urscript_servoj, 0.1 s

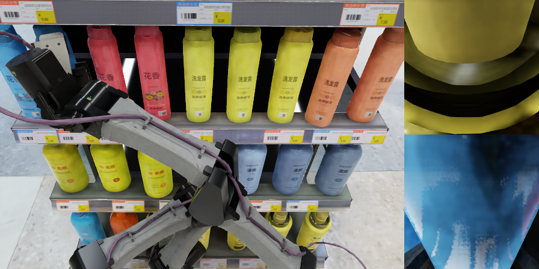R joints 70 135 155 -39 50 14, 323 281 409, 93 30 -22, 32 -95 2, 57. L joints -54 181 51 74 -73 -48, 271 130 -183, 87 43 -24, 41 -90 -11, 74. Camera -247 -8 810, 69 -1 -72, 0 -100 1
servoj([1.2176, 2.3640, 2.7041, -0.6855, 0.8728, 0.2501]) # right
rq_move(92) # right
servoj([-0.9416, 3.1562, 0.8816, 1.3002, -1.2710, -0.8396]) # left
rq_move(44) # left

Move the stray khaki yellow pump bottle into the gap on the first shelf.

servoj([1.2113, 2.4308, 2.7764, -0.6922, 0.8759, 0.2622]) # right
rq_move(206) # right
servoj([-0.9073, 3.1666, 0.9022, 1.4690, -1.1771, -0.7852]) # left
rq_move(157) # left
